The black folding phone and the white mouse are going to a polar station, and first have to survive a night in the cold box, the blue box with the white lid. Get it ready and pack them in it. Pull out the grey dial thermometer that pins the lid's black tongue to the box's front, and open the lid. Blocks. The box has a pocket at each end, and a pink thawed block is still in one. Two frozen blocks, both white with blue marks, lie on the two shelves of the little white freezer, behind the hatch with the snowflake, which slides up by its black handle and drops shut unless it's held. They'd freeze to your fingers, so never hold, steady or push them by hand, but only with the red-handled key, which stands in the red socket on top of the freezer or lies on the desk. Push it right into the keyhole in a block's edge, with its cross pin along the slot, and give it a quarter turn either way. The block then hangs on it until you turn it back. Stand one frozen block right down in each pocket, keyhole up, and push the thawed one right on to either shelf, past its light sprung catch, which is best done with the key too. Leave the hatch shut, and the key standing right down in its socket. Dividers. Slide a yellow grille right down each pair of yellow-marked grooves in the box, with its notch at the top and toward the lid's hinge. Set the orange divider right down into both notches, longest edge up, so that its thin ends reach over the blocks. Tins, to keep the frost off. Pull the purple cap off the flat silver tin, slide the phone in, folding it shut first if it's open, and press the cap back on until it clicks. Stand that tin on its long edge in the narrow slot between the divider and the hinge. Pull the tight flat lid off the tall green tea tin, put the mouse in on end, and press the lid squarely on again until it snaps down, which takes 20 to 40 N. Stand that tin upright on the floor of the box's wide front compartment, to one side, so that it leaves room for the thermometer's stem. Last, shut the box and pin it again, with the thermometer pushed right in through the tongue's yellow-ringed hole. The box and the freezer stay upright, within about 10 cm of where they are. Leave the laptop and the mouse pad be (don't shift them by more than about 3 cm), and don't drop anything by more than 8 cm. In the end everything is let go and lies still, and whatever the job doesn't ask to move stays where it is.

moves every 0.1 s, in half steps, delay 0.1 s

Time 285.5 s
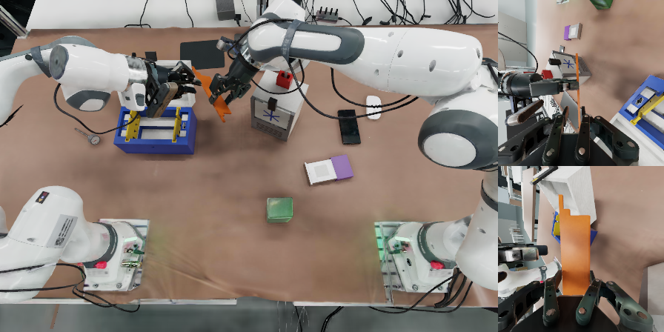C572 R469679360440572466564569534060e594600302 L454666368562570534438571466028e310620292

R492490515
R494488506
R496488499
R499492496
R503498495
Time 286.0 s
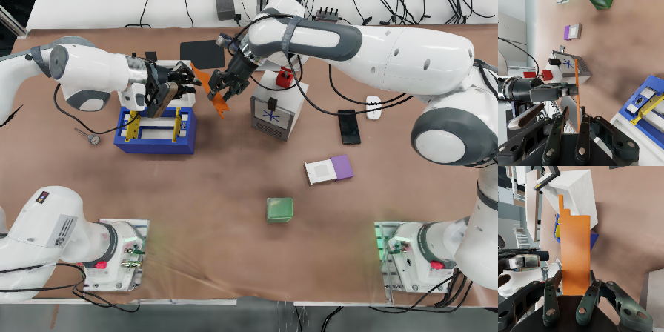C572 R468678363438571466562571534060e593603305 L454666368562570534438571466028e310620292

R505502496
R505502496
R505502496
R505502496
R505502496
R505502496
R505502496
R506500498
R504498499
R504498501
